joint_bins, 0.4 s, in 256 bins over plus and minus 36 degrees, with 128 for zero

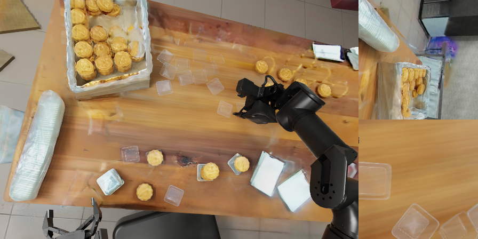R joints 66 -146 -3 -62 -97 5 47, 560 -442 95, 20 23 -95, 78 -63 1, 78. L joints 5 8 10 -156 20 78 -1, 463 227 232, 96 -15 -25, -15 -99 2, 105. Camera 481 37 948, 12 -25 -96, -37 -91 19

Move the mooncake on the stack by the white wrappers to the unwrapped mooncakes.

100 141 176 83 147 81 99 193 128 128 128 128 128 128 128 255
